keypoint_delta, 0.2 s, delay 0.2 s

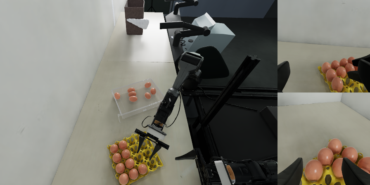R 28 606 181, -45 40 -80, -88 -6 46, 53. L 149 512 83, -99 12 -3, -4 -5 100, 98. Camera 736, 0 75 67, 100 0 0

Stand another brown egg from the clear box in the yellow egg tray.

R510477512500530515495528524 L500500500
